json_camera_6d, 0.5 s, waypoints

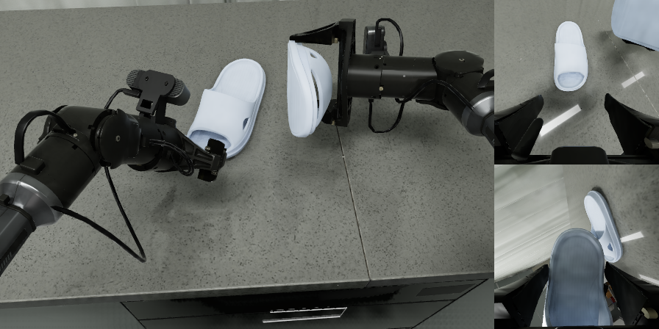R 77 -140 670, -92 -14 37, 6 87 48, 92. L -85 -23 654, 34 0 94, 91 27 -32, 99. Camera 636, 0 -52 -85
{"right": {"position": [0.077, -0.140, 0.670], "rotation": [0.392, -0.467, 0.793, 0.059, 0.873, 0.485], "gripper": 0.092}, "left": {"position": [-0.085, -0.023, 0.654], "rotation": [0.255, -0.963, -0.091, 0.906, 0.271, -0.324], "gripper": 0.099}}

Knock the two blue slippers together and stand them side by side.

{"right": {"position": [0.078, -0.141, 0.665], "rotation": [0.376, -0.472, 0.797, 0.046, 0.869, 0.493], "gripper": 0.075}, "left": {"position": [-0.081, -0.036, 0.655], "rotation": [0.349, -0.918, -0.188, 0.889, 0.387, -0.245], "gripper": 0.100}}
